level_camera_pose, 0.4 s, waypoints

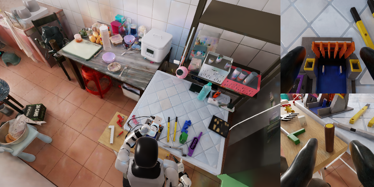R 243 1148 216, -43 20 88, 90 3 44, 44. L 143 1070 460, 30 73 62, 88 4 -47, 82. Camera 1199, 1 82 57, 100 -2 0
R561787304457520588590503544044 L536768365530573562588504453082

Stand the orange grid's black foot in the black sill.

R562789300457525586590502544043 L536767365530573562588504453083
